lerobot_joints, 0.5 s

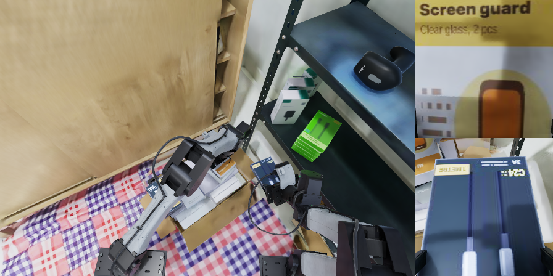R joints -4 82 14 18 -20 -21, 283 -213 396, 63 30 -71, 42 -91 -1, 83. L joints -37 153 117 -55 -18 -81, 417 0 305, 18 27 -95, 69 -72 -7, 90. Camera -8 31 1226, 49 1 -87, 4 -100 2
{"right_j1.pos": -4.3, "right_j2.pos": 81.5, "right_j3.pos": 13.7, "right_j4.pos": 18.4, "right_j5.pos": -20.4, "right_j6.pos": -21.3, "right_grip.pos": 84, "left_j1.pos": -37.3, "left_j2.pos": 153.4, "left_j3.pos": 117.1, "left_j4.pos": -55.1, "left_j5.pos": -18.5, "left_j6.pos": -81.0, "left_grip.pos": 92}

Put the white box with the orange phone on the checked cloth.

{"right_j1.pos": -4.3, "right_j2.pos": 80.8, "right_j3.pos": 13.3, "right_j4.pos": 18.3, "right_j5.pos": -20.7, "right_j6.pos": -22.3, "right_grip.pos": 63, "left_j1.pos": -37.0, "left_j2.pos": 151.2, "left_j3.pos": 120.3, "left_j4.pos": -59.2, "left_j5.pos": -18.5, "left_j6.pos": -80.7, "left_grip.pos": 69}
